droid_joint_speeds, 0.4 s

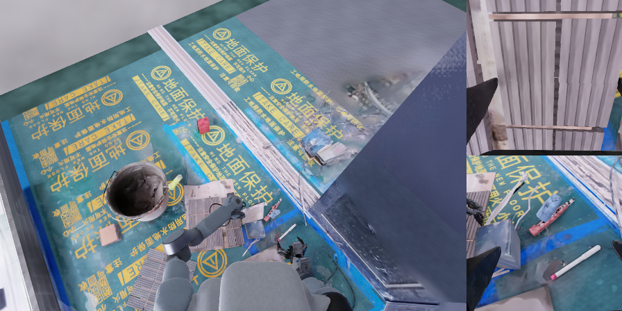R joints -115 71 28 122 13 -15 2, 288 -206 222, 78 14 -61, 16 -99 -2, 101. L joints 27 -77 38 -54 -115 33 -62, 432 74 9, -2 4 -100, 18 -98 -5, 101. Camera 57 42 1520, 48 2 -88, 0 -100 -2

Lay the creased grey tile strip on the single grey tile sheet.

[0.00, 0.00, 0.00, 0.00, 0.00, 0.00, 0.00, 0.00, -0.04, 0.11, 0.14, -0.06, -0.08, -0.04, 0.20, 0.00]
